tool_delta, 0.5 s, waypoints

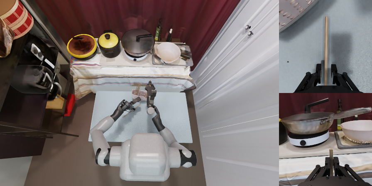R 112 1011 522, 1 -9 100, 100 7 -1, 7. L -38 1344 384, 26 94 20, 62 0 -78, 18. Camera 1390, 2 92 38, 100 -2 0

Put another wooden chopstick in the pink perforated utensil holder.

R421504490500499499493 L486502534500499500493
